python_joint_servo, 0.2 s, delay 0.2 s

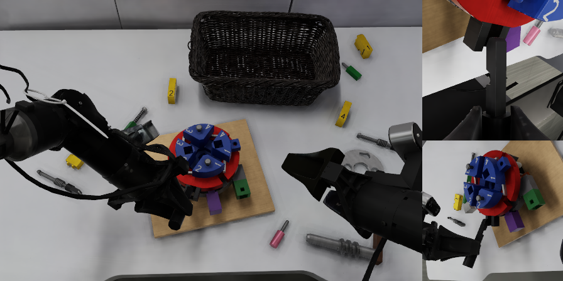R joints 45 48 -35 -1 29 71, 195 -128 232, 57 56 -60, -15 -65 -74, 99. L joints -23 96 -53 -50 62 8, 202 50 119, -27 -63 -73, 14 -77 62, 18. Camera -9 9 698, 50 -1 -87, -1 -100 1
right.servo_j([0.791, 0.842, -0.609, -0.024, 0.503, 1.233])
right.gripper.move(0.099)
left.servo_j([-0.404, 1.680, -0.933, -0.880, 1.084, 0.131])
left.gripper.move(0.018)

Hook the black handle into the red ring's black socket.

right.gripper.move(0.100)
left.servo_j([-0.416, 1.684, -0.928, -0.885, 1.077, 0.137])
left.gripper.move(0.000)
